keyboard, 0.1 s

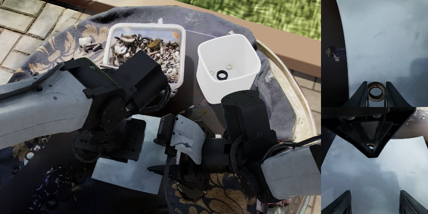R -13 682 307, -87 45 21, 19 -9 98, 49. L -88 678 319, -2 98 17, 98 5 -20, 19. Camera 699, -1 86 51, 100 1 0

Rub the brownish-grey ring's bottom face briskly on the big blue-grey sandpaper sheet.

L> f2 k1 e1 x5
